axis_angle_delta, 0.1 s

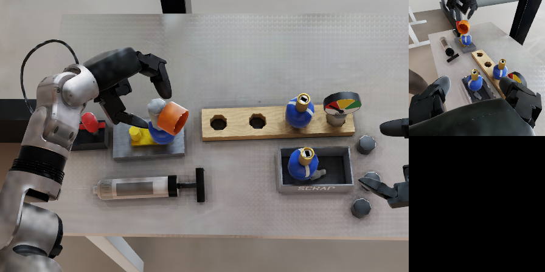R 269 -220 185, 39 82 -41, 90 -43 0, 73, tips -16 38 130, -18 123 127, -47 42 59. L 353 101 159, -38 -57 -72, 86 -50 -6, 49, tips 10 55 126, 11 113 133, 45 42 56. Camera 8 -4 865, 39 4 -92, 2 -100 -3

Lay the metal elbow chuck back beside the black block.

right position: 0.0 0.0 0.0; gripper: 7.8; thumb: 0.0 0.0 0.0; index: 0.0 0.0 0.0; middle: 0.0 0.0 0.0
left position: 1.0 -0.3 0.7; rotation: -0.34 -0.94 0.01 3.4; gripper: 5.4; thumb: 0.0 0.1 0.0; index: 0.0 -0.1 0.0; middle: 0.0 0.0 0.0
